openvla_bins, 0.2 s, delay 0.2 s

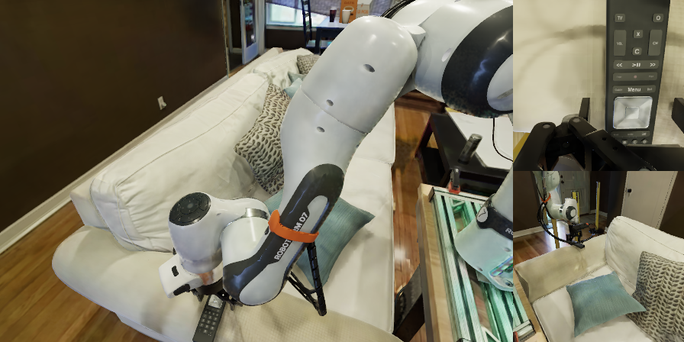R -95 319 646, 3 76 65, 96 15 -22, 76. Camera 844, -1 -80 -60

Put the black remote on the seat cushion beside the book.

128 128 128 128 127 129 62
